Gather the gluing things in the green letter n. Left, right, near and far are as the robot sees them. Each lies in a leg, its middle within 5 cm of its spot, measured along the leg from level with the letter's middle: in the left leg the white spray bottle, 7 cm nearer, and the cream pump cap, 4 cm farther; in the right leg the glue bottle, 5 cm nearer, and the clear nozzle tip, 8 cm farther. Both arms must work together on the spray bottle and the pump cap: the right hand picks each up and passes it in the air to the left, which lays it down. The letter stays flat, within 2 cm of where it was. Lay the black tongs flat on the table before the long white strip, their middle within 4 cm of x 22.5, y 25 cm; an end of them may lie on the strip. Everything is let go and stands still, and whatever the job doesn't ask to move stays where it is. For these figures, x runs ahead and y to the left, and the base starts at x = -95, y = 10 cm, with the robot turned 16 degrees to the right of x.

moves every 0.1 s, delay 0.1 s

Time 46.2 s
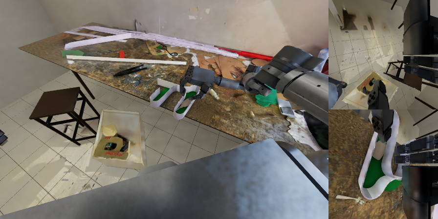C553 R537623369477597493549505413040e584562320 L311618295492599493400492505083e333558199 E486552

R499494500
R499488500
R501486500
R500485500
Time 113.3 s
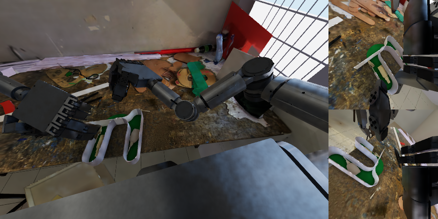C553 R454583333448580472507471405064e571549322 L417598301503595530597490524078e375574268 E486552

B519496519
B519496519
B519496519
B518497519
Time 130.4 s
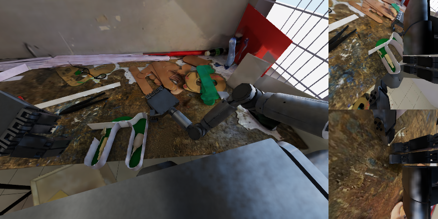C553 R485641349492599512492512401017e574574320 L398594285503596529597490523078e358580258 E486552

R500499500500500499494
R500500500
R500501500
R500502500
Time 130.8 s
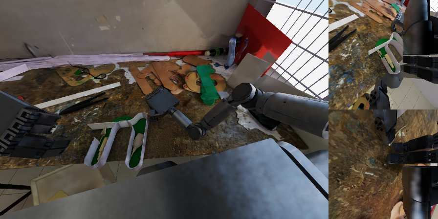C553 R485641349493599512492512401010e574574320 L398594285503596529597490523078e358580258 E486552

hold
R500500499
R500498500
hold
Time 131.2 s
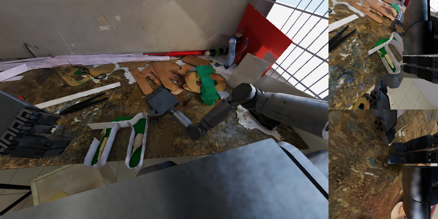C553 R485641350493599512492512401010e575574320 L398594285503596529597490523078e358580258 E486552

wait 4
R500499499500500501500
R500494500
R500491500
R500494500
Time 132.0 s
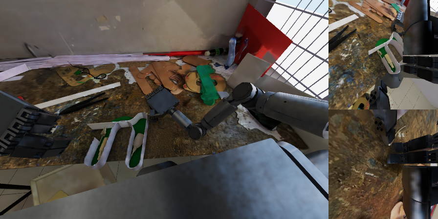C553 R485640349493599512493511401010e575573321 L398594285503596529597490523078e358580258 E486552

hold
hold
hold
R500494500
R500488500
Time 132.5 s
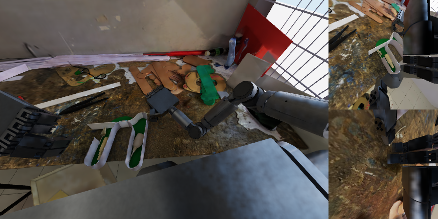C553 R485638349493599512493511401010e575571321 L398594285503596529597490523078e358580258 E486552

R500486500
R500486500
R500486500
R500486501
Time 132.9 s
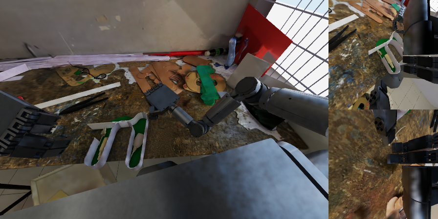C553 R485633349493599512493511401010e576568322 L398594285503596529597490523078e358580258 E486552

R500485501
R500491500
R499492499499500499500
R499488498498499498500
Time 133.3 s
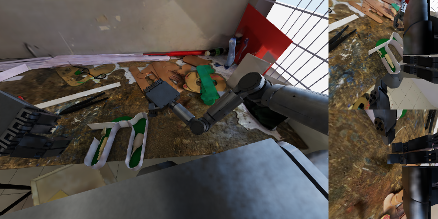C553 R485628349494599512492511401010e577563323 L398594285503596529597490523078e358580258 E486552

R499485498
R499485499499499499500
R499486498498499499500
R499486498498499499500
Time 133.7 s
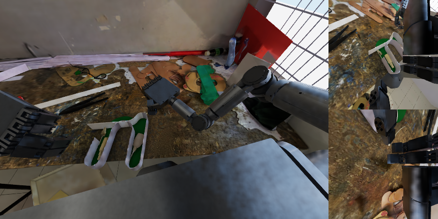C553 R485622348496599509494509401010e578558324 L398594285503596529597490523078e358580258 E486552

R499488499
R498490496498499498500
R496492491497499497500
R495491490497498498500
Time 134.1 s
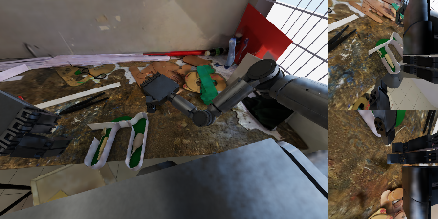C553 R484618347499600506495506400010e579553324 L398594285503596529597490523078e358580258 E486552

R495491490497498498500
R495490491497498497500
R497494494
R498497497
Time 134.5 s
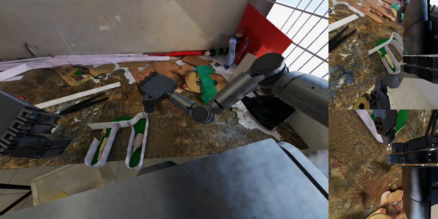C553 R482614343502600501499501400010e578549323 L398594285503596529597490523078e358580258 E486552

R498498497499500499500
R498498496498499499500
R498497496
R498498497499500499500
